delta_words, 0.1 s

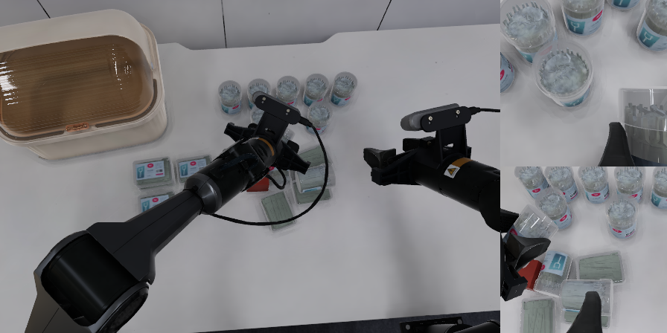R 229 595 247, -35 73 59, 93 20 31, 71. L 51 715 316, 28 80 53, 88 1 -48, 49. Camera 845, 0 94 34, 100 0 0

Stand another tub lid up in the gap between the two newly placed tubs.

R left 40 up 1 away 2 tipnear 4 ccw 7 tipleft 5 open 1 L left 14 up 23 near 9 tipaway 7 cw 7 tipright 1 close 5
